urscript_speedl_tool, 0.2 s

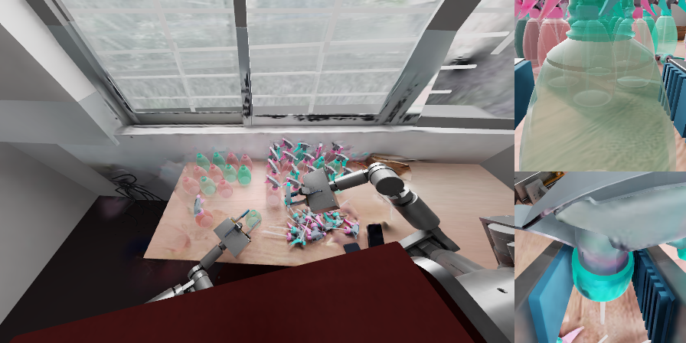R 129 529 271, -75 66 3, -4 -8 100, 30. L -26 655 254, 70 0 72, 72 0 -70, 63. Base. Head -11 51. Camera 754, 0 78 62, 100 0 0

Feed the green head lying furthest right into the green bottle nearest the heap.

speedl(in_tool([0.190, 0.000, 0.099, -0.08, 0.45, 0.07]), a=5) # right
rq_move(176) # right
speedl(in_tool([0.000, 0.000, 0.000, 0.00, 0.00, 0.00]), a=5) # left
rq_move(58) # left
set_base([0.000, 0.000, 0.00])
set_head([0.00, 0.00])
